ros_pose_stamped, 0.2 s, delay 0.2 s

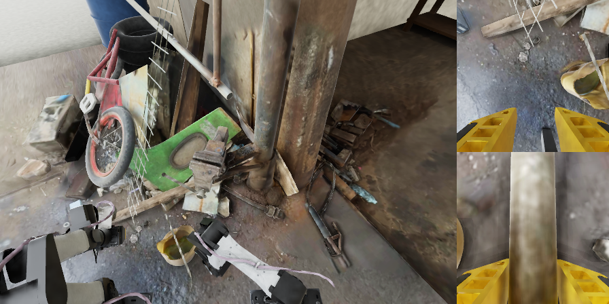R 279 -5 31, 60 14 -79, 18 -98 -4, 39. L 226 327 374, 41 5 -91, 12 -99 0, 36. Camera -71 -66 1204, 63 -3 -77, -2 -100 1
right_pose: {position: {x: 0.2785, y: -0.0053, z: 0.0312}, orientation: {x: -0.942, y: -0.079, z: -0.322, w: 0.046}}
right_gripper: {position: 0.0390}
left_pose: {position: {x: 0.2263, y: 0.3274, z: 0.3742}, orientation: {x: -0.976, y: -0.058, z: -0.211, w: 0.013}}
left_gripper: {position: 0.0361}

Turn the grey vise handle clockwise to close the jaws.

right_pose: {position: {x: 0.2551, y: -0.0231, z: 0.0908}, orientation: {x: -0.947, y: -0.118, z: -0.297, w: 0.025}}
right_gripper: {position: 0.0000}
left_pose: {position: {x: 0.2264, y: 0.3274, z: 0.3742}, orientation: {x: -0.976, y: -0.058, z: -0.211, w: 0.013}}
left_gripper: {position: 0.0357}
